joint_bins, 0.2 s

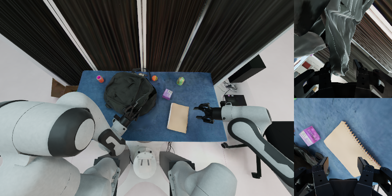R joints 52 -64 -97 -151 -37 134 1, 378 -342 122, 19 62 -76, -75 -41 -52, 56. L joints -4 25 -3 -168 -150 78 10, 407 67 116, 82 -58 3, 37 56 75, 39. Camera 187 1 848, 36 0 -93, 4 -100 1

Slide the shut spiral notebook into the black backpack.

125 123 122 125 115 125 104 168 133 131 125 130 132 124 118 71
